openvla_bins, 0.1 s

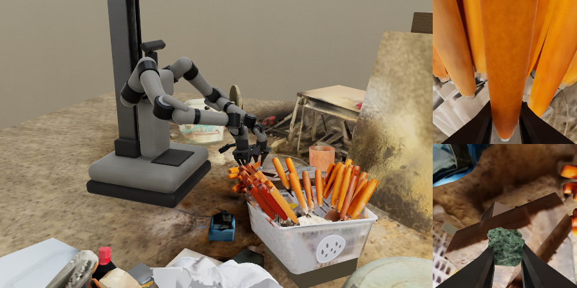R 128 105 1735, 14 95 28, 39 -31 87, 24. L 224 103 2065, -9 93 36, -91 -22 35, 25. Camera 941, 0 -94 -34

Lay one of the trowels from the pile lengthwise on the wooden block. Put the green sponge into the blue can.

117 115 126 130 126 128 56 127 112 123 128 128 128 0
